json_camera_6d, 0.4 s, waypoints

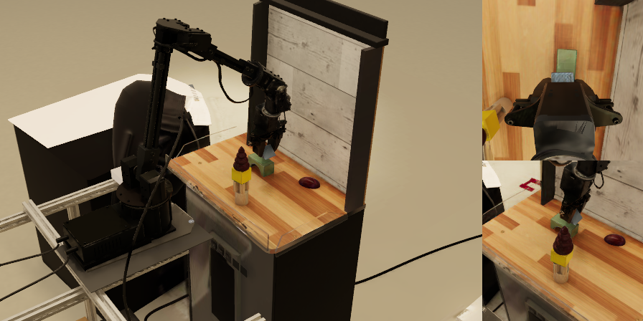R 53 -28 1384, -10 76 64, 78 -34 53, 29. Camera 775, 0 -85 -53
{"arm": {"position": [0.053, -0.028, 1.384], "rotation": [-0.622, -0.550, 0.557, 0.777, -0.340, 0.531], "gripper": 0.029}}

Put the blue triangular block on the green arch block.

{"arm": {"position": [0.042, -0.034, 1.402], "rotation": [-0.596, -0.562, 0.574, 0.797, -0.329, 0.506], "gripper": 0.000}}
